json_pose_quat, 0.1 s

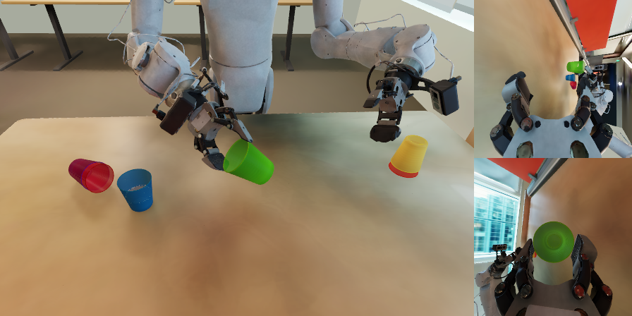R 546 -11 181, 66 62 -41, 11 -63 -77, 75. L 455 294 193, 73 -56 -40, 5 -54 84, 92. Camera 972 -17 509, -78 2 -62, 2 100 1
{"right": {"position": [0.546, -0.011, 0.181], "rotation": [0.417, -0.834, 0.108, -0.344], "gripper": 0.075}, "left": {"position": [0.455, 0.294, 0.193], "rotation": [0.430, 0.811, 0.211, 0.336], "gripper": 0.092}}

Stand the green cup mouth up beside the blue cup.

{"right": {"position": [0.561, -0.039, 0.165], "rotation": [0.316, -0.876, 0.043, -0.362], "gripper": 0.061}, "left": {"position": [0.430, 0.334, 0.180], "rotation": [0.327, 0.857, 0.180, 0.356]}}
